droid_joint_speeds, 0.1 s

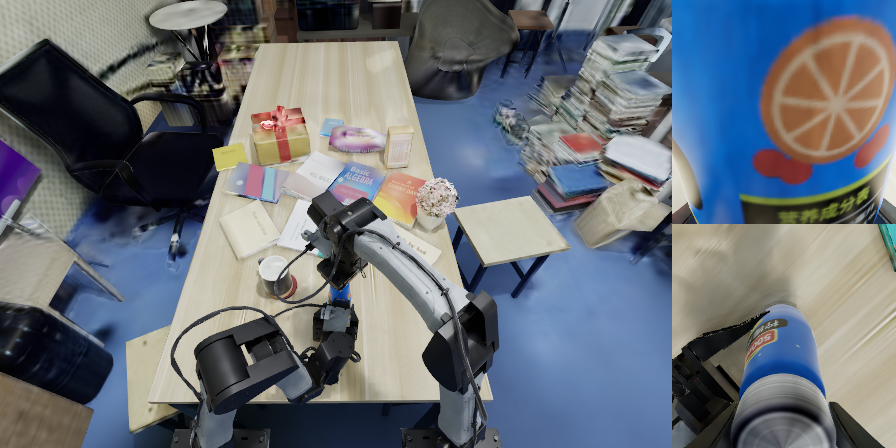R joints 37 108 110 -82 -1 -9, 308 -15 203, 12 11 -99, 71 -70 1, 41. L joints -59 111 28 61 -47 -16, 301 -12 66, 95 -16 -25, -17 -99 -1, 62. Camera -83 -16 877, 63 1 -78, 0 -100 -2

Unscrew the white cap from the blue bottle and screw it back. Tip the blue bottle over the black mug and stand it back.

[0.12, 0.14, 0.20, -0.17, 0.27, 1.82, 1.00, 0.02, -0.03, -0.01, -0.04, 0.02, -0.03, 0.78]
